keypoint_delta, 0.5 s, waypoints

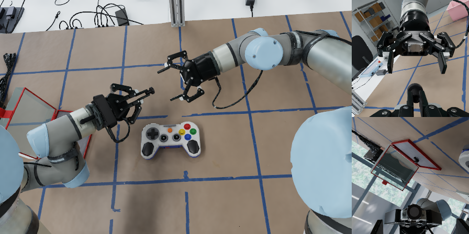R -73 631 392, -92 25 -30, 39 50 -77, 88. L -132 633 368, 78 26 57, 41 49 -77, 11. Camera 823, -5 91 42, 100 6 0

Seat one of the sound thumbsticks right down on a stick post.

R500500500 L504501497496492506506503489
